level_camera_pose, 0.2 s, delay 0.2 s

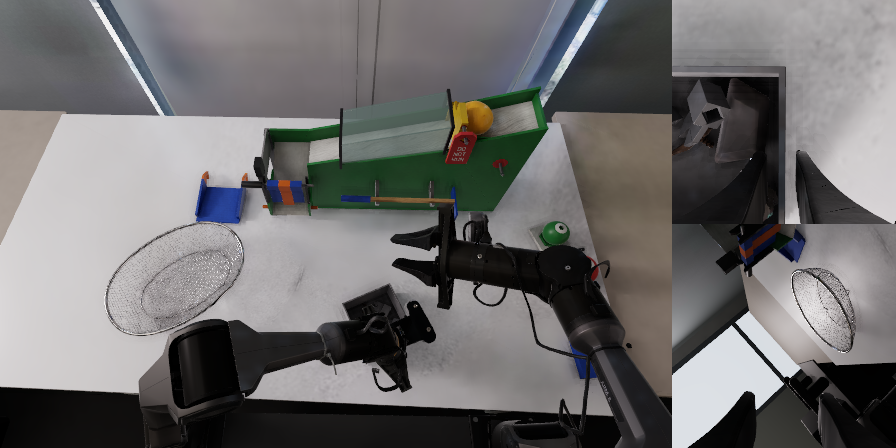R 89 583 251, -87 38 32, 7 73 -67, 36. L 91 833 143, 21 97 9, 39 0 -92, 17. Camera 875, -2 89 46, 100 2 0
R522646313413538532507573433036 L523708286521597509539500408017

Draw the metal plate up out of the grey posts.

R522646313413538532507573432036 L525707287524597510540500408018
